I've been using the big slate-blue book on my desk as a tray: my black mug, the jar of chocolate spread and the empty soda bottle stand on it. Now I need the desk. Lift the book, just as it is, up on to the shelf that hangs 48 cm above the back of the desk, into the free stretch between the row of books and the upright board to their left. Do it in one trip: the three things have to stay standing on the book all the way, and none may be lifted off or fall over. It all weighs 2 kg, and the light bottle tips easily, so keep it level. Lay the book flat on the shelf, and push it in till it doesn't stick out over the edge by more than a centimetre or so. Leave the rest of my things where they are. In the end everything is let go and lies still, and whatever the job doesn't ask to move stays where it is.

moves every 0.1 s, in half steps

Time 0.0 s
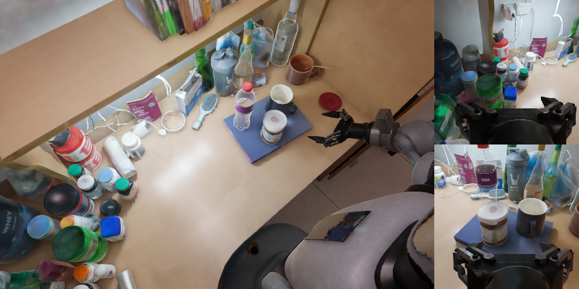C566 R578710364433558546557500582103e667667248 L426670236476557578595498530102e519637130

R504504504500500500460 L514518520501502501460
R509508508499498499460 L528536541504506504460
R509508508499498499460e527482521 L529528536503506503460e504476496
R509506511500500500460e530476524 L527528535503506503460e501466493
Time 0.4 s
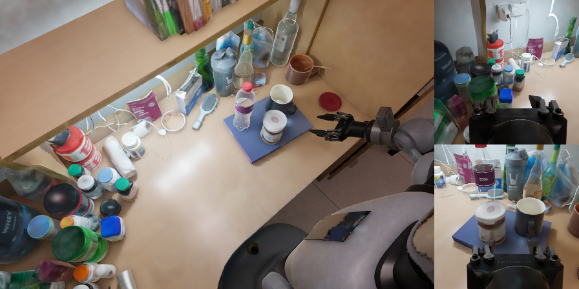C566 R579711365433559546557500582055e669666250 L429675242477555580596500528055e520637130

R511512508500498497460 L532540542501506504460
R513514510499498496460 L540546550503508503460
R509510506499500499468 L530528538503506503467
R509508508499500499482e519484518 L527528535503506503481e493494499
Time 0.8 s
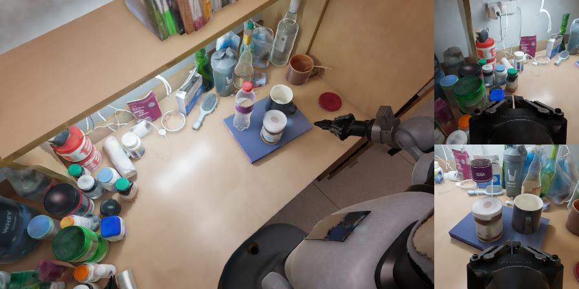C566 R581713367434560545556500583002e672664253 L435683250478553582597502524002e520636129

R510508510e524480524 L532534545504506504500e487496499
R513514510 L540544550503508503500
R510510507499498499500 L529530536504506501500
R509508508 L526528536504506501500
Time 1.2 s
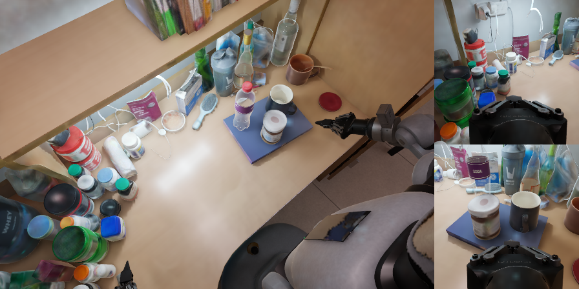C566 R583714368434561544555500583000e675661257 L441690258481550584598504520000e517636130

R512508511 L530536543504506504500
R513510513499498499500e522480526 L539540552504508504500
R507506510e525476526 L529528536503506503500
R510510507 L527526535503504503500
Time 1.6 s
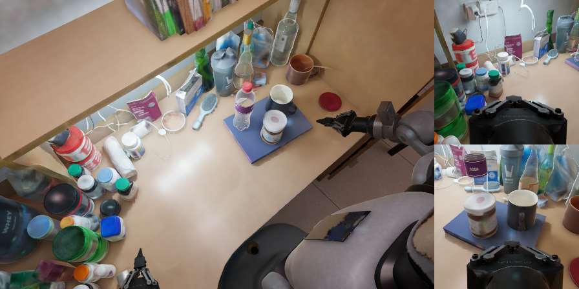C566 R584716370434561543554500584000e678659261 L446697266482548586598507516000e513639130

R511512508500498497500 L530536543504504504500
R513514510 L539540552506508503500
R509508508e514482520 L527528535504506501500
R509508508499500499500e517480522 L523528534503504503500
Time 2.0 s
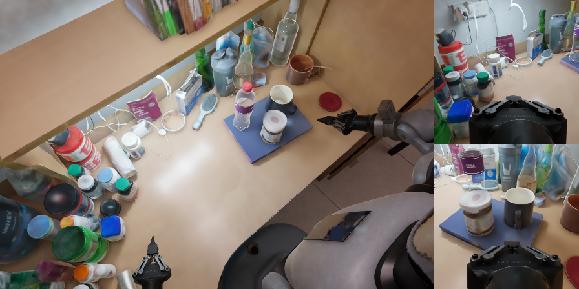C566 R586717372434561543554500584000e680657263 L452703273485545588599508513000e508642132

R510512507 L526536545503506506500
R513514510497498497500 L533540552503508503500
R507510507 L523528534
R507506510 L523526536503506503500
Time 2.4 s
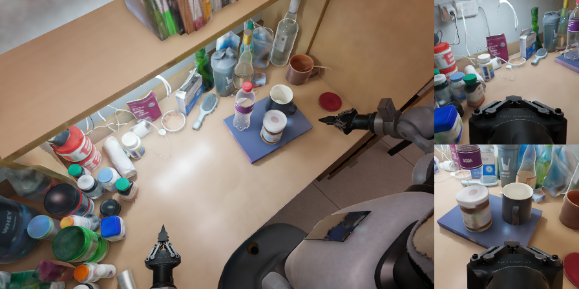C566 R588719374434563541553500585000e682655266 L458710283487542590599511509000e500648136

R507508510e512486520 L526532548503508506500
R509510511499498499500e513482524 L531536555501510504500
R510512504 L522524538500506503500
R509510506 L519524538500506503500
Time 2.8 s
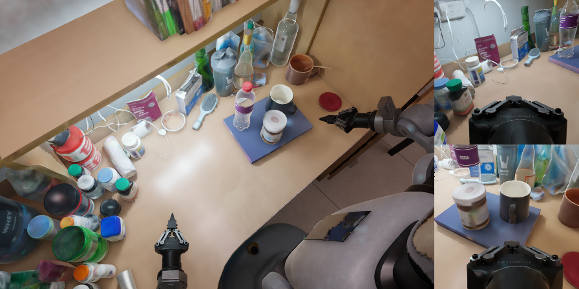C566 R589721375434564540552500585000e683654270 L464716293491541591599514503000e493654141

R509510508 L525528549499508504500
R507510510499498499500 L526530559499510504500
R504508507e509486520 L519520541499508501500
R506508508e510486518 L516520541499508501500
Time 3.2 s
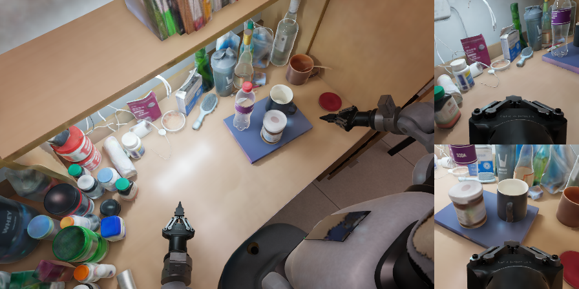C566 R590722377434564539552500586000e684653272 L468720303496541591599517497000e488663148

R509512506 L524524553499510504500
R509514508499500496500 L528526563499512504500
R506510506 L521520542499508501500
R504506507 L516516544497508503500
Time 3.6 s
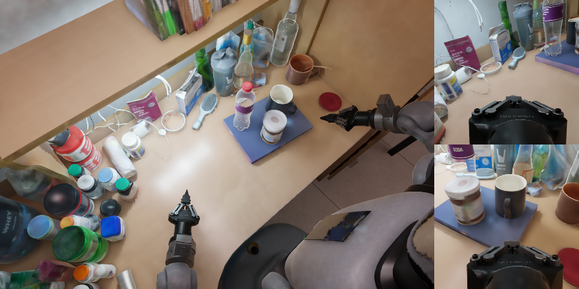C566 R592724378435566539552500586000e685652274 L473724312501542591598519491000e485671155

R506510508500498500500 L522520555496512504500
R504510510e506492523 L524516567496512504500
R504508507e507490518 L515514545497508503500
R504510504497498497500 L516510546497510503500
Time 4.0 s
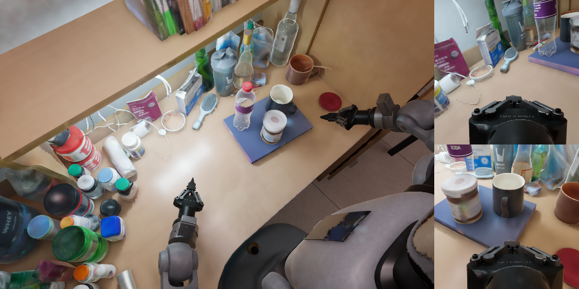C566 R593726380435566538551500586000e686651277 L478727324507545589596522482000e482680167

R506512506 L518516556493512504500
R504512507 L521510568496514504500
R501508504 L514508546497510503500
R501508504500498497500 L514512546494510503500
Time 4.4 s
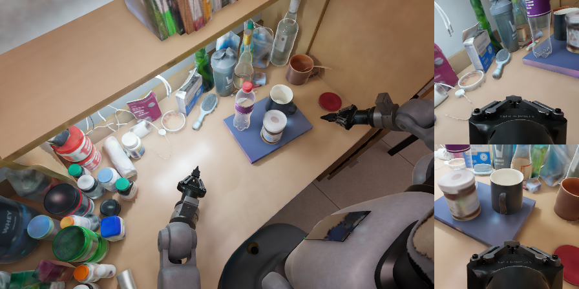C566 R594728381436567537550500586000e686651279 L481729335514548587593523473000e478685180

R502508507 L518512559493514504500
R503510508 L518506570494514506500
R503508506 L511510546496510504500
R503508506 L514510546496510504500
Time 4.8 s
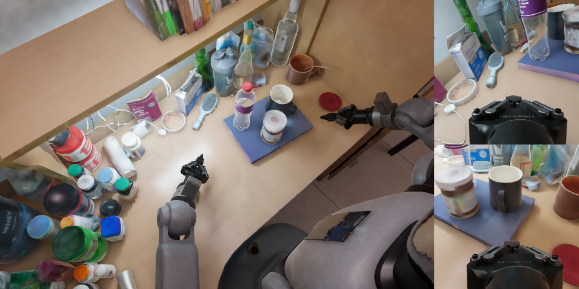C566 R594730382436568537550500587000e686651281 L485730346519551584590525464000e475689192

R502510507499498499500 L517514558494514506500
R503510508 L521506570494516506500
R503506506 L509510545494510503500
R501508504 L511510546496510504500
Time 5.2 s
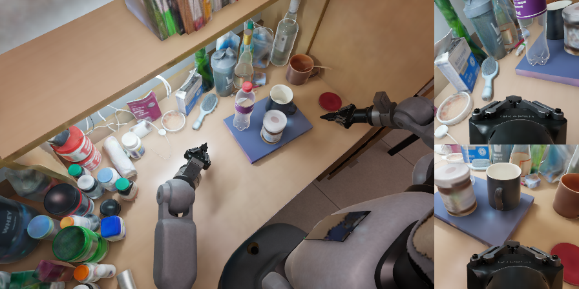C566 R595731383436568536549500587000e686651283 L489732358526555580585527454000e472690208

R502510507499498499500 L517516558494512506500
R503510508 L521508570494514506500
R503506506 L511510546496510504500
R501508504500498500500 L508510547496510504500
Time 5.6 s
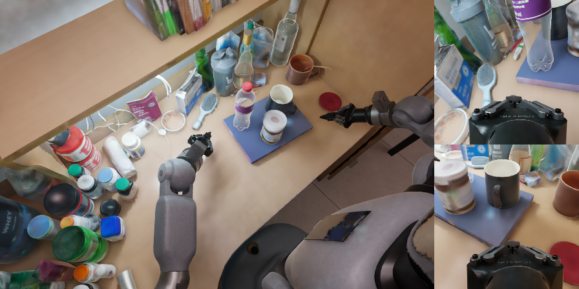C566 R595733384436569535548501587000e686651285 L492733370531558575579529446000e471689223

R502510507 L515516556494514506500
R503512508500498497500 L521506570496516507500
R503508506 L509510545494510506500
R503506506 L508512544496510504500
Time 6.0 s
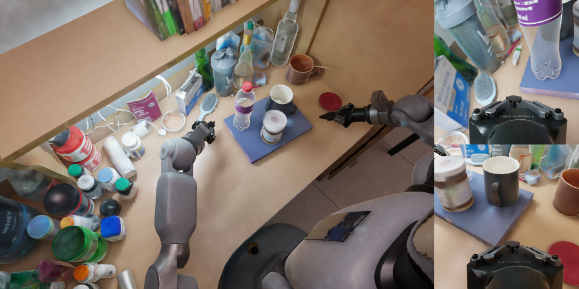C566 R595735385437569534548500588000e686651286 L496733381535561571573530439000e470686236

R503510506 L512516554494512506500
R503510506499498499500 L514510558494512506500
R503506506 L508510547496510504500
R500502506 L499512524497506503500
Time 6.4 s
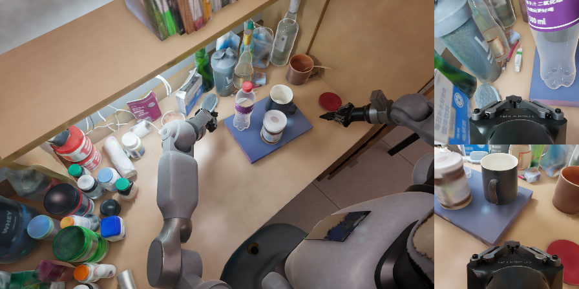C566 R596736386437570533547500588000e686652288 L499735392539564566566531431000e472681252

R500504503 L502512518497504503500
R500504503 L505510521497504503500e494474533
R500504503 L509504522497506503500e492470534
R500502503 L499504518499504504500
